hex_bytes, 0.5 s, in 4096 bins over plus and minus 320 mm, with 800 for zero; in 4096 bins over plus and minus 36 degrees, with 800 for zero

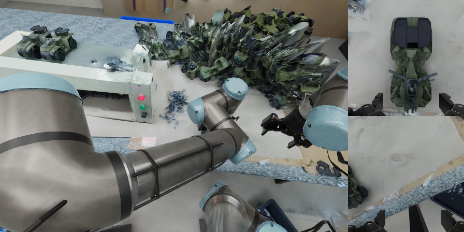R 384 512 231, 0 100 0, 84 0 -54, 88. L 197 658 330, 0 100 0, 100 1 5, 88. Camera 753, 2 84 54, 100 -3 0

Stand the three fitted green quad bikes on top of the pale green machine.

800800800800800800000813801875800800800000
